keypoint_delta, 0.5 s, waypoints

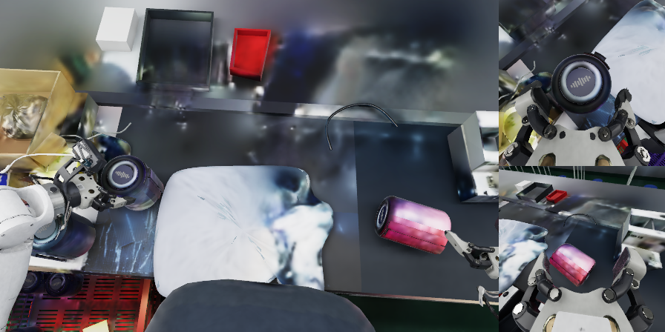R 463 690 143, -29 27 92, 95 -1 30, 120. L -313 768 260, 57 64 52, 67 1 -74, 120. Camera 912, 0 93 36, 100 0 0

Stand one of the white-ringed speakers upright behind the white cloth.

L505513504497500503503501496
